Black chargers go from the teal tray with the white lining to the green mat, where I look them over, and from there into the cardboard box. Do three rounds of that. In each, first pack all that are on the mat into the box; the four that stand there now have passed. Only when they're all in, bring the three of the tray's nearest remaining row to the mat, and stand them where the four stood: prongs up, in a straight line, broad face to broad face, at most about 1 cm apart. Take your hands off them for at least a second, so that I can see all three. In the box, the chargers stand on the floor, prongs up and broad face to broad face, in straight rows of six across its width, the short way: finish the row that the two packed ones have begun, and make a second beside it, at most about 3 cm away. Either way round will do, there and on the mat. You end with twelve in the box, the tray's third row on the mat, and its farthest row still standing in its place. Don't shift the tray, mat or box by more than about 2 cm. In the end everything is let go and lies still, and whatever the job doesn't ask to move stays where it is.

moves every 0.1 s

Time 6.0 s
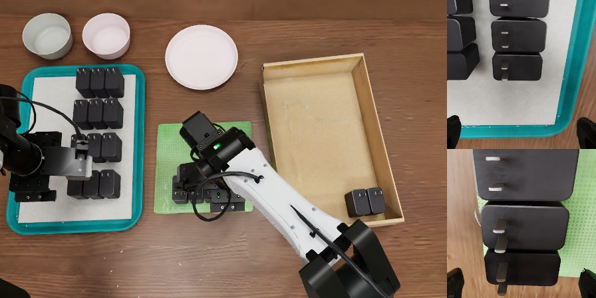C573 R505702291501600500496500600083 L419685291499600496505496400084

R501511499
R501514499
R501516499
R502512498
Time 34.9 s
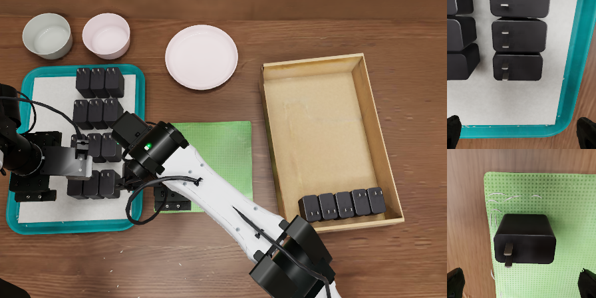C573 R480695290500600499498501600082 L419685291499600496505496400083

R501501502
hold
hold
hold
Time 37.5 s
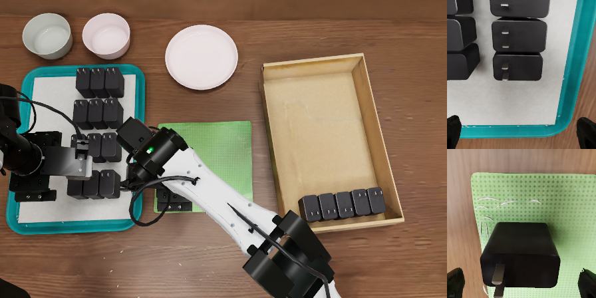C573 R480703290500600500499500600082 L419685291499600496505496400083

R501516498
R502512498
R502508498
R501504498
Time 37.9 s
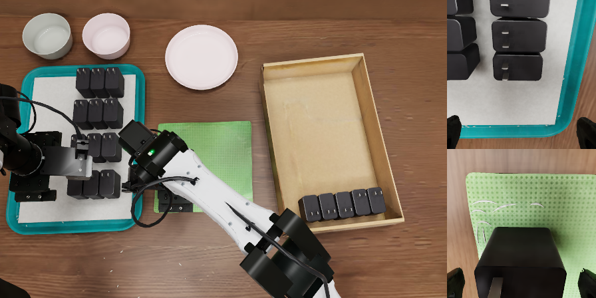C573 R480706290501600500499500600082 L419685291499600496505496400083

R501503498
R501503499
R501503499
R500502499
R500502499
R500502499
hold
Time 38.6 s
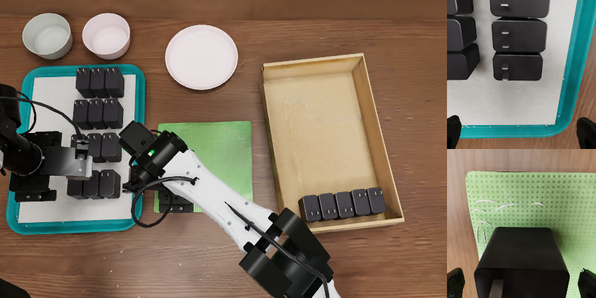C573 R480706290501600500499500600082 L419685291499600496505496400083

hold
hold
hold
R497494500501499502460
R494488501503499503460
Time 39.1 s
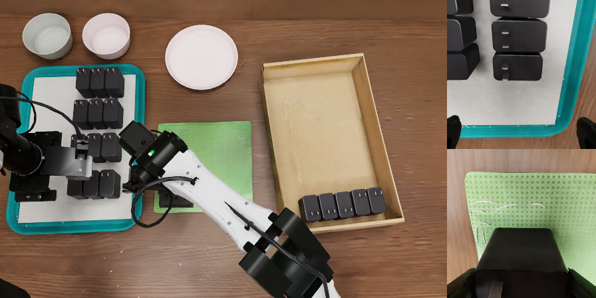C573 R480707290501600500499500600059 L419685291499600496505496400083

R495488500502499502479
R496488501502499502485
R495488501502499503485
R495488501502499502485
R499475503503500503490
R503462506504501504490
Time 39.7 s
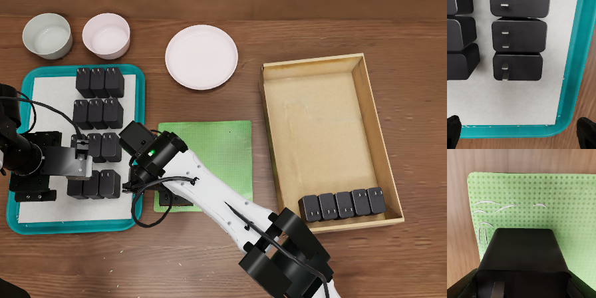C573 R480706290501600499499501600056 L419685291499600496505496400083

R509438505504500504490
R513414504504499506490
R528406504506498508490
R545410501506496509490
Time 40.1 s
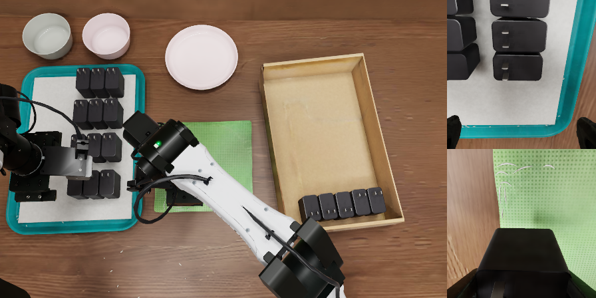C573 R488690288504600497500503600056 L419685291499600496505496400083

R566437496504494507490
R579465491502492505490
R584485488499491503490
R583491487499490503490
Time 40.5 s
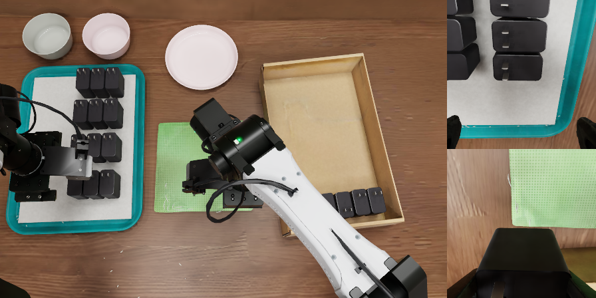C573 R516680285504600497499504600056 L419685291499600496505496400083

R579490487499489504490
R575488487500488504490
R558495490501489505490
R544504491502489504490
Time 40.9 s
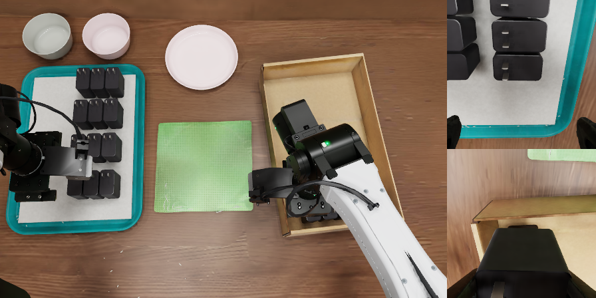C573 R541681281504600494496506600056 L419685291499600496505496400083

R523514494500490503490
R510518494497492502490
R501511497498494502490
R500505498498496502490
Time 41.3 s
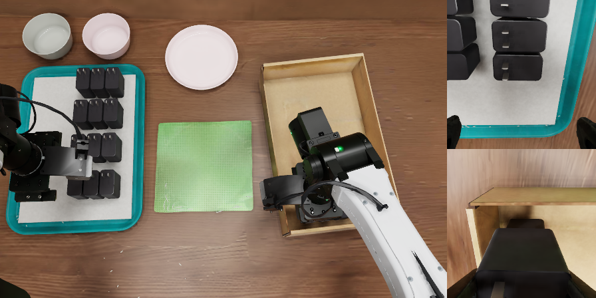C573 R545686280504600493490508599056 L419685291499600496505496400083

R500502499499498502490
R499500499499498502490
hold
hold
hold
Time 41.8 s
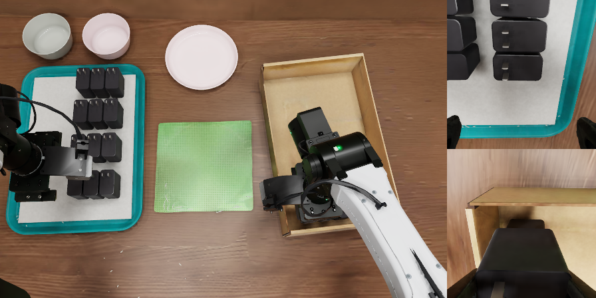C573 R545686280504600492489508599056 L419685291499600496505496400083

hold
hold
hold
hold
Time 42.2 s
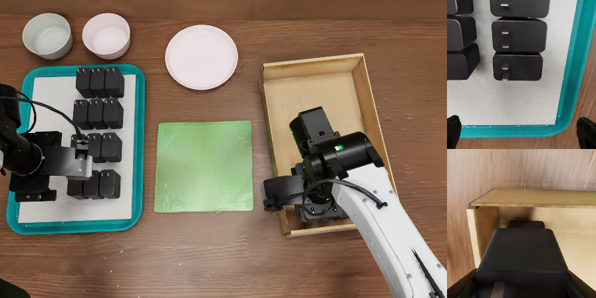C573 R545686280503600492488508599056 L419685291499600496505496400083

hold
hold
hold
hold
R493505498501499501490
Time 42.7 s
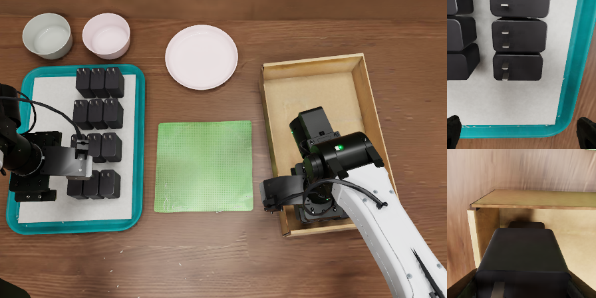C573 R545686280502600492488508599056 L419685291499600496505496400083

R484511495501497501490
R489528495500499500490
R495542496499501500490
R502546495498503499490
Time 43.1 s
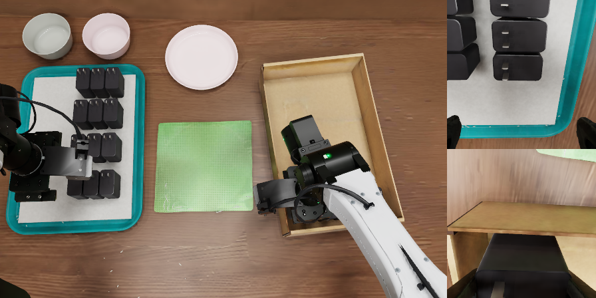C573 R542696281500600495486505599056 L419685291499600496505496400083

R503543493496503498490
R502529494497502499490
R502519496498502499490
R501510497
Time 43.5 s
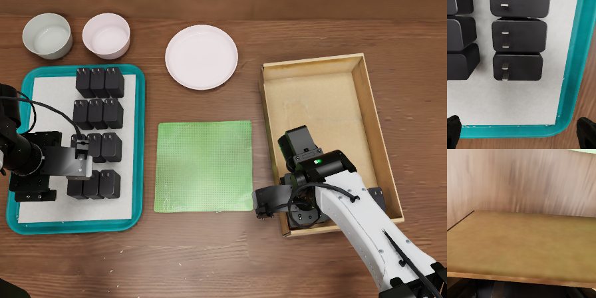C573 R543705280501600493486507599056 L419685291499600496505496400083

R501506497
R501505497
R501504497
R501504498
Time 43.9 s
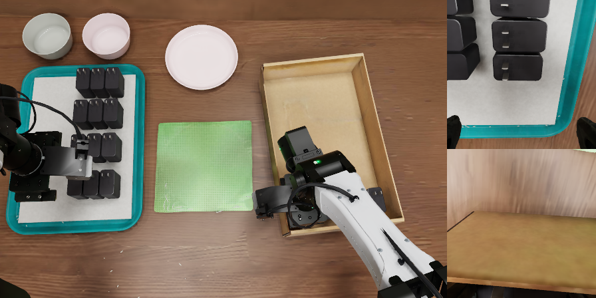C573 R543705280501600493486507599056 L419685291499600496505496400083

R501503498
R501503498
R500502499
hold
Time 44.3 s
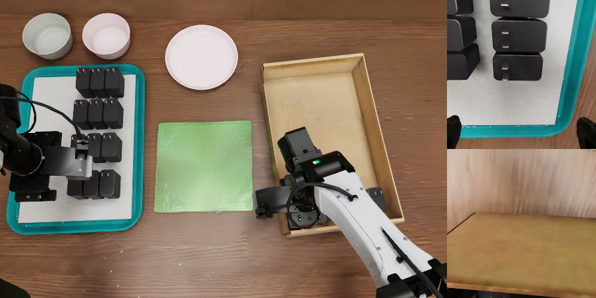C573 R543706279501600492487508599056 L419685291499600496505496400083

hold
hold
hold
R498493505503500501514 L498495501502500500500
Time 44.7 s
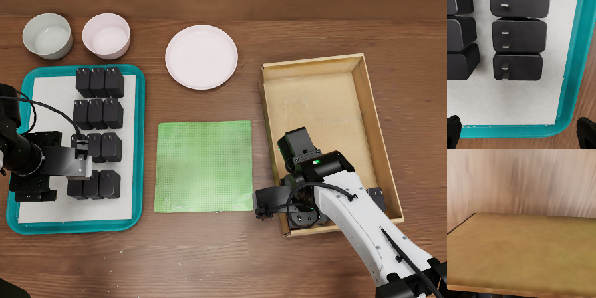C573 R543706279501600492488508599057 L419685291499600496505496400083

R496485510506500502508 L496490502504499501500
R496475510506500502500 L497491502504499501500
R496465511507500502500 L498491503503500501500
R496443511508500503500 L498492503503500501500
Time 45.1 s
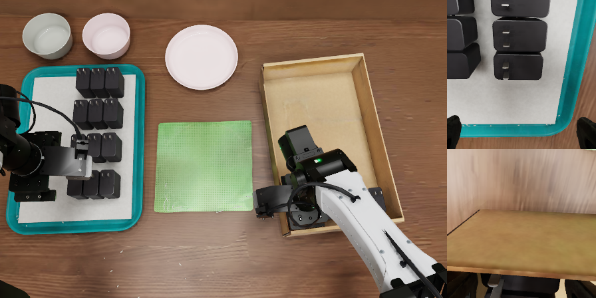C573 R543704279502600492488508599063 L419684291499600497505497400083

R497428509508500503500 L498492503503500501500
R515431512511499503500 L509495501
R533443515514499503500 L519498499503501500500
R544474510511498501500 L537503498
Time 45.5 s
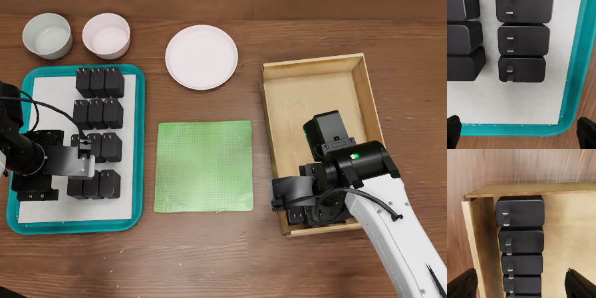C573 R550685281499600498493502600063 L422683292498600500503500400083

R543497506508495500500 L553511495
R532513500502494498500 L551524495497498499500
R522519495497493498500 L541533494495496499500
R511512497498493498500 L522530494496494499500
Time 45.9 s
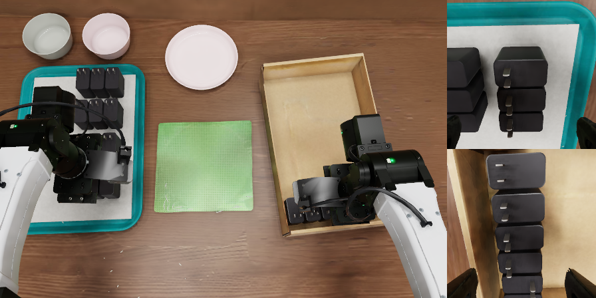C573 R559688281499600501492499600063 L437689292498600501500501400083

R506507498498495498500 L510526494496495499500
R504503498499496498500 L503520494496496499500
R503502499500497498500 L502515494495497500500
R503501499500497498500 L502512494495498500500
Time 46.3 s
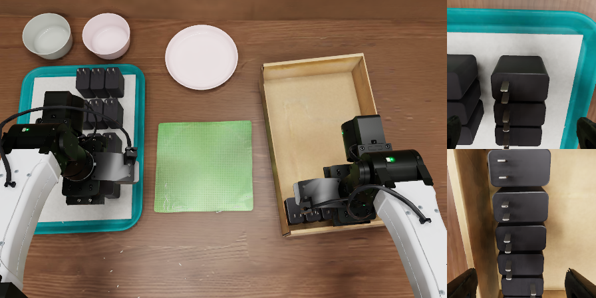C573 R560689281499600500490500600063 L439691292498600501504501400083

R503501499500497498500 L502512495496499500500
R503500499 L502511495496499500500
R503500499 L502511495496500500500
R502500500 L501509495496500500500
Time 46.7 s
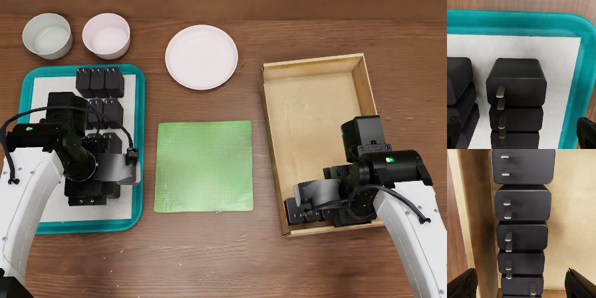C573 R560689281500600500488500599063 L439693291498600498505498400083

L500505497
L500502498
hold
hold
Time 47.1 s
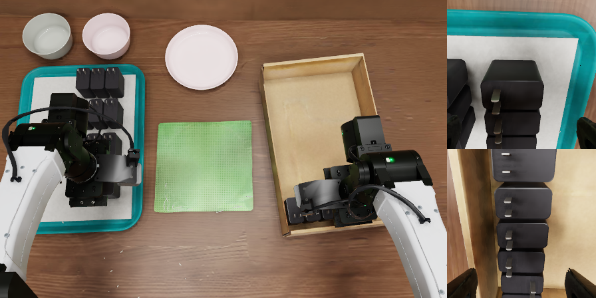C573 R561689281501600500488500599063 L439694291498600497505497400083

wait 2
L500508501
L500515503500499500500
L500527503
L500533502
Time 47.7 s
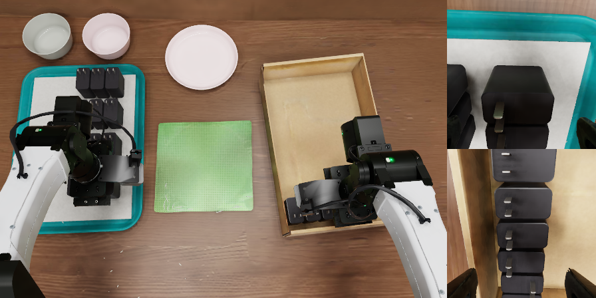C573 R561689281501600500488500599063 L439700292498600498505498400083

L500527499
L500518498
L500507500
L500502502
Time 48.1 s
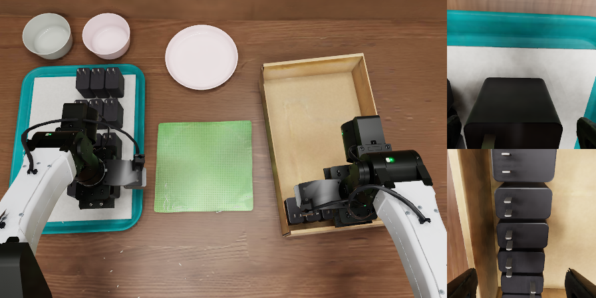C573 R561689281501600500488500599063 L439706291498600496505496400083

hold
hold
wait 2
L499496505502500500460
L497491508504499500460
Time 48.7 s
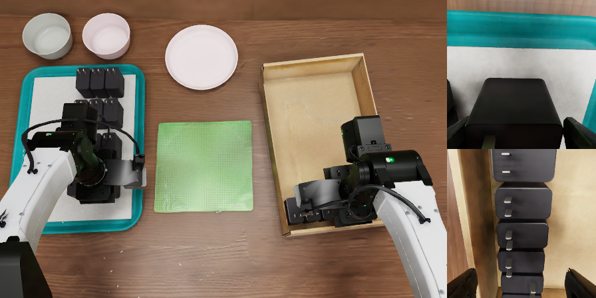C573 R561689281501600500488500599063 L439706291498600496506497400060

L497491507504499500477
L498491506504499500485
L498491506504499500485
L498491506504499500485
L505482507505500500490
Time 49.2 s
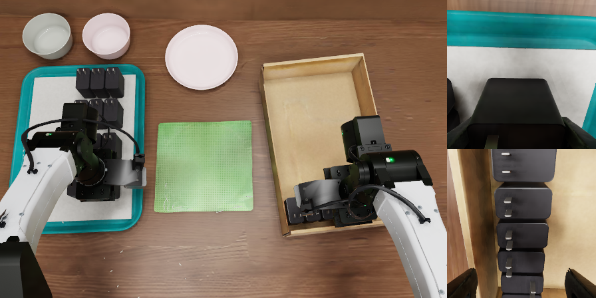C573 R561689281501600500488500599063 L439706292498600497506497400056

L513472509506501500490
L533461509506501499490
L549451509507500499490
L566461510506499499490
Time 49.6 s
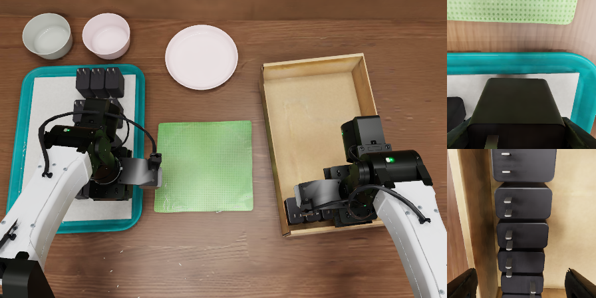C573 R561689281501600500488500599063 L451699291498600497501497400056

L575474508504497499490
L580485506502495499490
L581492504501494499490
L577496503501493499490
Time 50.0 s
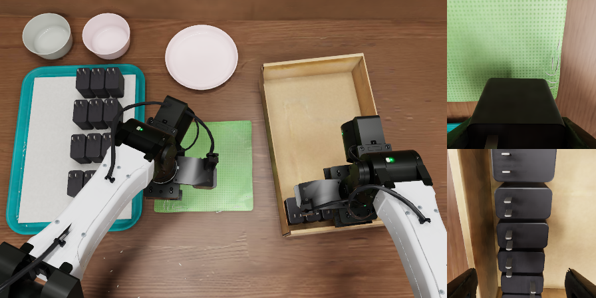C573 R561689281501600500488500599063 L479695291499600499498499400056

L574495503501493499490
L561499505502493499490
L551505507502494498490
L528512503500495500490
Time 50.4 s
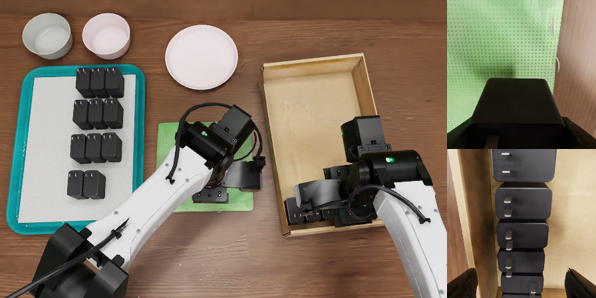C573 R561689281501600500488500599063 L498697290498600498500498400056

L512516499499496501490
L504510500500497501490
L501505500
L498504498
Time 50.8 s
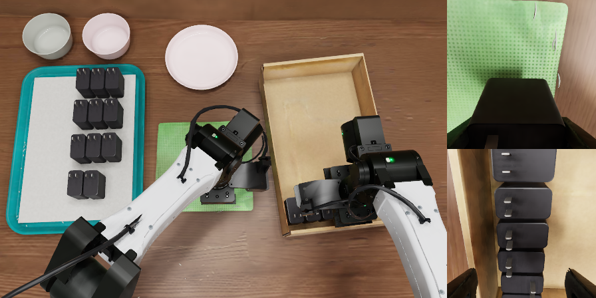C573 R561689281501600500488500599063 L501700290498600498503498400056

L498504498
L499503499
L499503499
L499502500
L499502500
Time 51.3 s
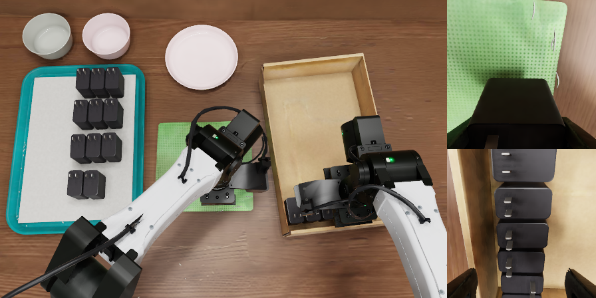C573 R561689281501600500488500599063 L500700290498600498504498400056

L499502500
hold
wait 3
L496508504499498500490
L492517509499497500490
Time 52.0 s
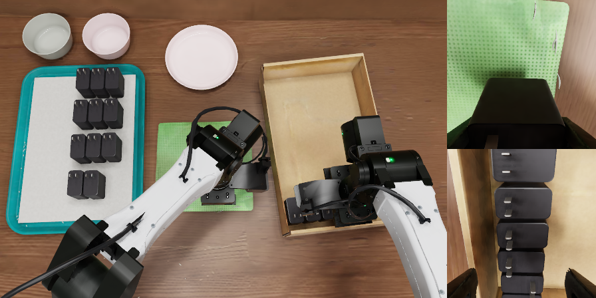C573 R561689281501600500488500599063 L501702290498600498504498400056

L495520505499499500490
L499517499
L501508497499501500490
L501502499
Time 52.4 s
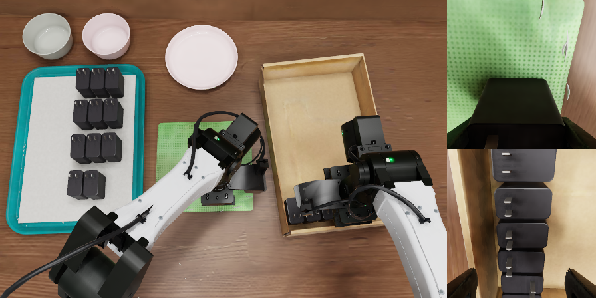C573 R561689281501600500488500599063 L500707291497600497504497400056

hold
hold
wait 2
L503490504503500498528
L506481509505500496528
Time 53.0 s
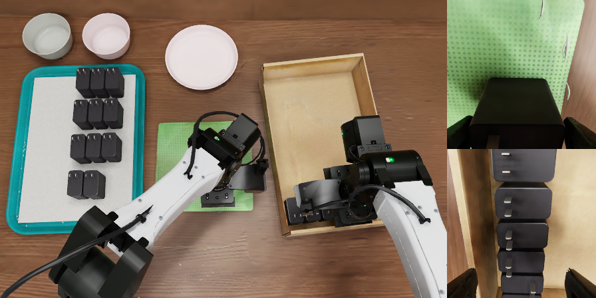C573 R561689281501600500488500599063 L500707291497600497504497400073

L505469510506500496519
L503457511506499495500
L494434512506498495500
L486415512507498495500
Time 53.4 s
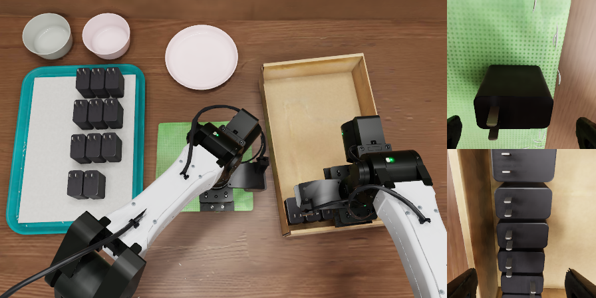C573 R561689281501600500488500599063 L498699290496600496505496400082

L458432511508498495500
L434457508508498495500
L413481499503500499500
L410494496
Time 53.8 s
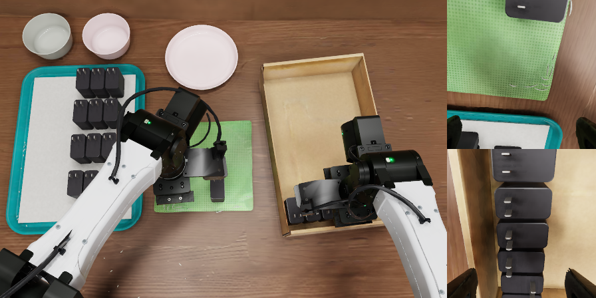C573 R561689281501600500488500599063 L476687292498600499512499401083

L413495497502504500500
L414492497503505500500
L417490497504506500500
L420490497504507500500
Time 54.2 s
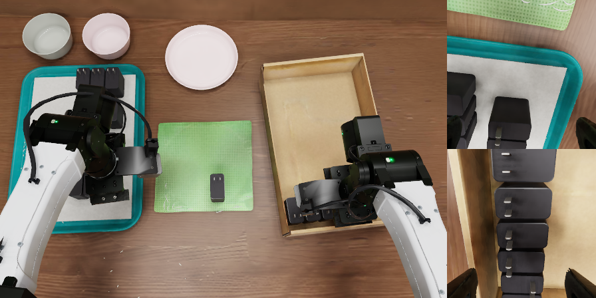C573 R561689281501600500488500599063 L446688292498600498515498401083

L436505497502508500500
L450518497499508499500
L472522495498508499500
L487522495497506499500
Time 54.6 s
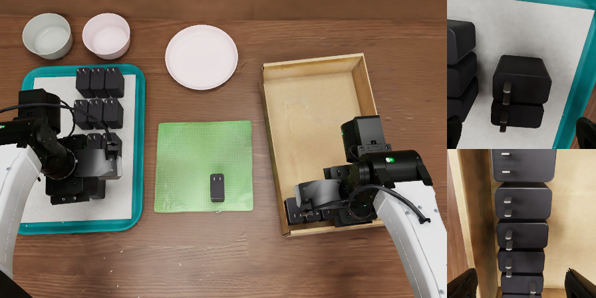C573 R561689281501600500488500599063 L430692292498600499513499401083

L500514496498506499500
L506505499499505499500
L506501500500504499500
L504500499
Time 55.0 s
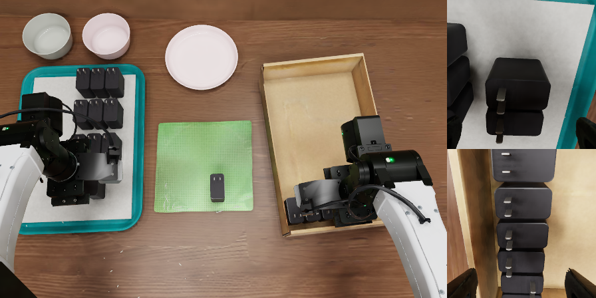C573 R561689281501600500488500599063 L430695291498600497509497400083

L504501499
L504501499
L503500499
L503500499
L503500499
L503499500
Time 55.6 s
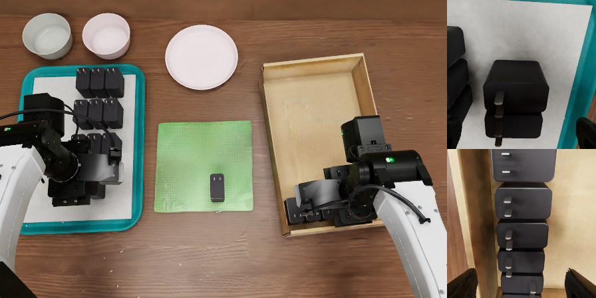C573 R561689281501600500488500599063 L430695291498600497507497400083

L502499500
hold
hold
hold
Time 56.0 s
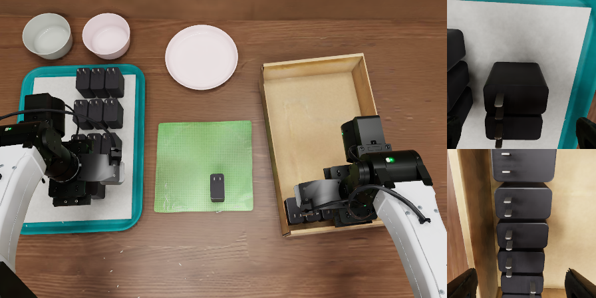C573 R561689281501600500488500599063 L431695291499600497507497400083

hold
hold
L500506501
L500513501
L500524500
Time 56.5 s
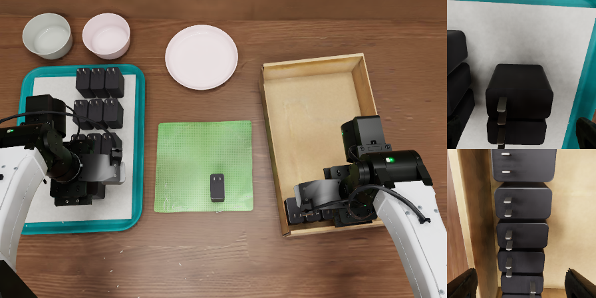C573 R561689281501600500488500599063 L431698292499600499507499400083

L500531498
L500528496497500500500
L500521496496500500500
L500511498
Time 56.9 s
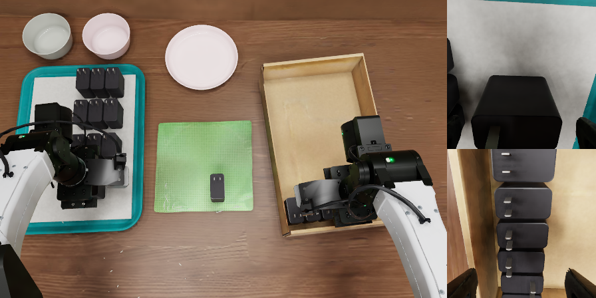C573 R561689281501600500488500599063 L431705291499600498507498400083

L500507499
L500505499
L500505500
L500505500
L499505500
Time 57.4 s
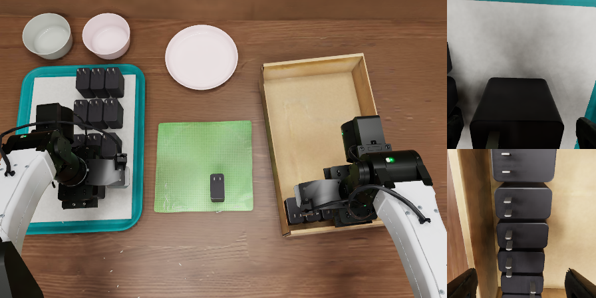C573 R561689281501600500488500599063 L431706291499600497507497400083

L499503499
hold
hold
hold
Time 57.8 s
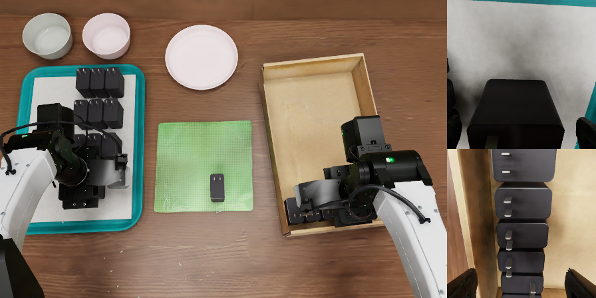C573 R561689281501600500488500599063 L431706291499600497507497400083

L497496503502500500460
L496491506504499501460
L496491506503499501478
L497492505503499500485
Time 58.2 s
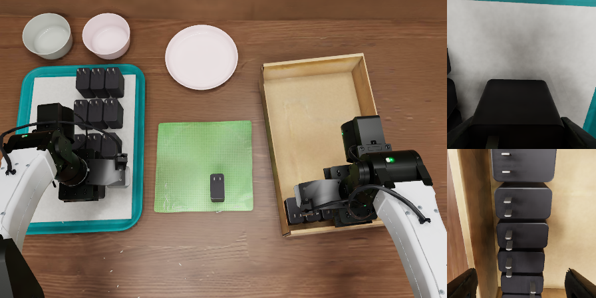C573 R561689281501600500488500599063 L431706291499600497507497400056

L497492505503499501485
L497491505503500501485
L504483506504500501490
L511474508505501501490
L528462509506501500490
L543452510507500500490
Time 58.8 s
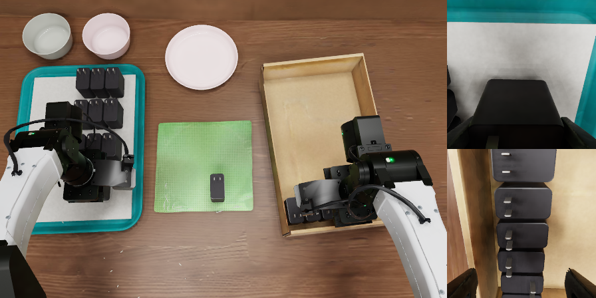C573 R561689281501600500488500599063 L437702290499600495503495400056

L560459511506498500490
L570472510504496500490
L575483508503495500490
L577488506503494499490
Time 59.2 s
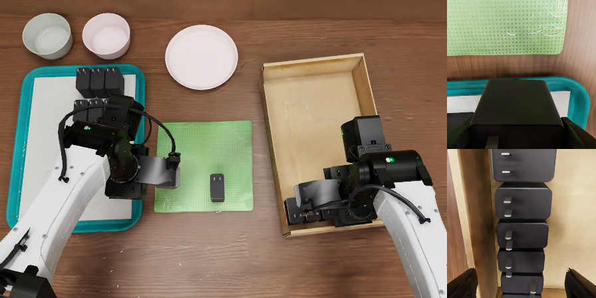C573 R561689281501600500488500599063 L461695292499600499497498400056

L572494505502493499490
L568496504501492500490
L556500506502492499490
L546505508503492499490
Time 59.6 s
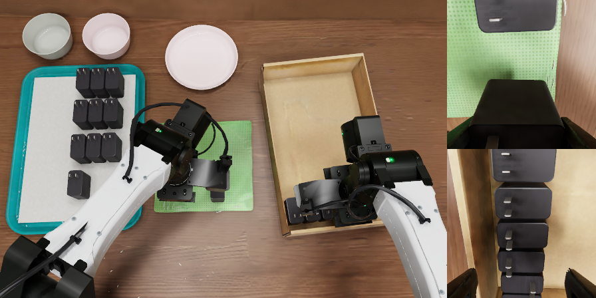C573 R561689281501600500488500599063 L483696290499600498498498400056

L525510503501493500490
L512514501500494501490
L503508501500495501490
L500505500500497501490
